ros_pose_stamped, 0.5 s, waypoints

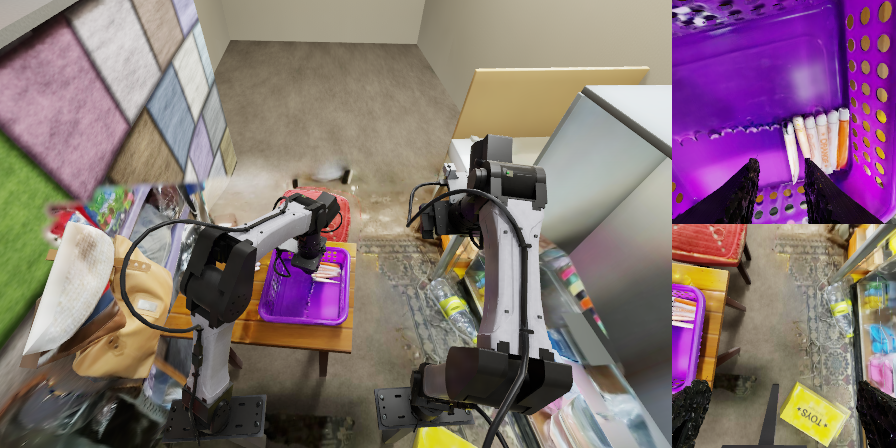R 276 -275 308, 43 0 -90, -1 -100 -1, 94. L 339 22 77, 6 4 -100, 94 -34 5, 31. Camera -125 -19 810, 64 -4 -76, -5 -100 1
right_pose: {position: {x: 0.2756, y: -0.2754, z: 0.3075}, orientation: {x: -0.975, y: 0.004, z: -0.222, w: 0.002}}
right_gripper: {position: 0.0940}
left_pose: {position: {x: 0.3393, y: 0.0218, z: 0.0771}, orientation: {x: 0.817, y: 0.575, z: 0.036, w: 0.002}}
left_gripper: {position: 0.0310}

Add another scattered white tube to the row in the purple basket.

right_pose: {position: {x: 0.2754, y: -0.2754, z: 0.3075}, orientation: {x: -0.975, y: 0.005, z: -0.222, w: 0.002}}
left_pose: {position: {x: 0.3300, y: 0.2451, z: 0.0879}, orientation: {x: 0.906, y: 0.397, z: 0.137, w: -0.052}}
left_gripper: {position: 0.0387}
